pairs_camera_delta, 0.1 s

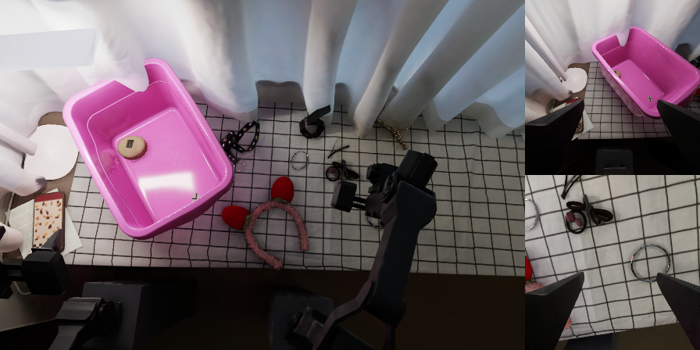R 242 70 787, 1 8 100, 96 26 -3, 85. L -355 91 514, 4 -52 85, 100 5 -2, 86. Camera 859, 0 -28 -96

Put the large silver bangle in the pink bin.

R: position x=+45 y=+17 z=+24 rotation rx=-1.8 ry=+3.7 rz=+8.4 grip=-1
